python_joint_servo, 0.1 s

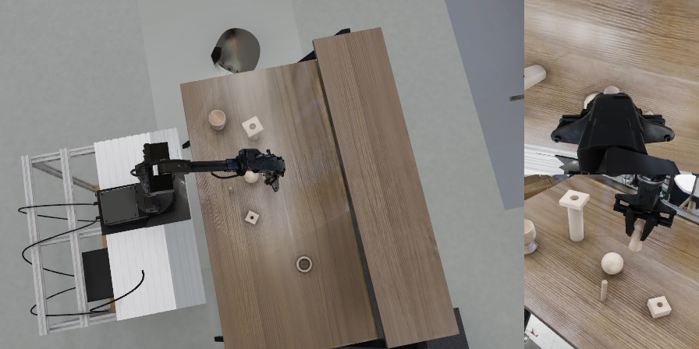R joints -3 8 16 3 67 -18, 304 -18 88, -2 1 -100, 21 -98 -1, 19. Camera 249 -237 1323, 3 18 -98, 98 -22 -1
arm.servo_j([-0.056, 0.144, 0.279, 0.046, 1.171, -0.320])
arm.gripper.move(0.019)

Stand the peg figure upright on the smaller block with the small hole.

arm.servo_j([-0.169, 0.071, 0.361, 0.044, 1.147, -0.397])
arm.gripper.move(0.000)
